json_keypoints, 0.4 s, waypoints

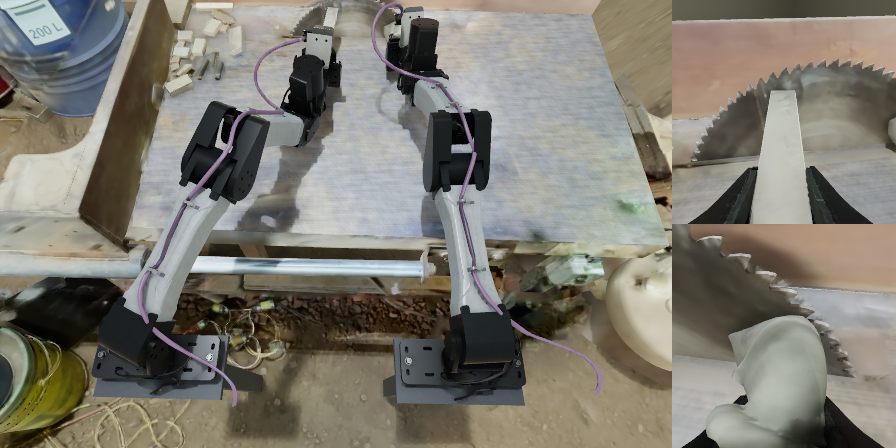R 751 -189 28, 92 14 -36, 15 -99 0, 33. L 677 -5 79, 99 -15 -1, -15 -99 -1, 23. Camera -63 -41 726, 41 0 -91, 2 -100 0
{"right": {"points": [640.0, -205.7, 71.6, 746.9, -163.2, 28.4, 754.6, -215.2, 28.3]}, "left": {"points": [558.0, 12.4, 80.9, 673.5, -26.6, 79.0, 679.8, 16.2, 79.6]}}

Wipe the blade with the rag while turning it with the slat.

{"right": {"points": [640.1, -205.7, 71.7, 749.3, -179.3, 28.3, 752.2, -199.1, 28.2]}, "left": {"points": [560.9, 20.8, 80.0, 678.1, -6.5, 83.7, 681.0, 13.3, 83.8]}}
